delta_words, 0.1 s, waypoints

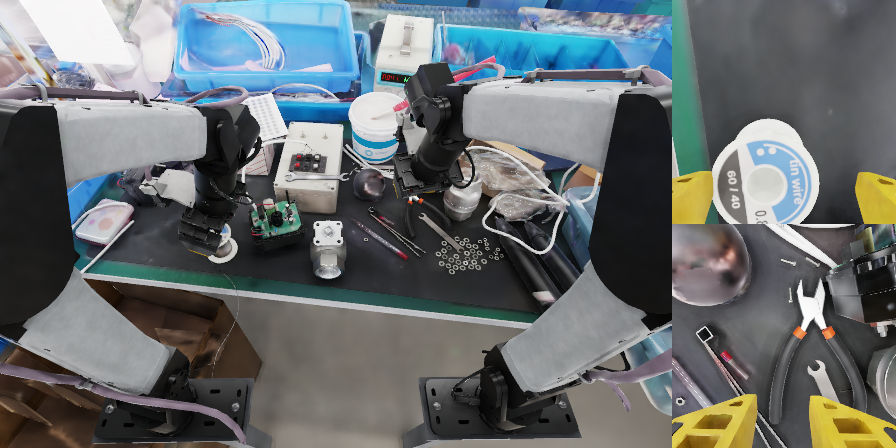R 143 473 423, -4 95 32, 98 -3 20, 26. L -219 498 358, -32 94 12, 23 -5 97, 73. Camera 566, 0 81 59, 100 0 0

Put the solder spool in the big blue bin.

R right 3 down 13 near 8 cw 9 tipleft 2 close 1 L left 2 down 19 near 12 tipnear 3 tipleft 1 open 1
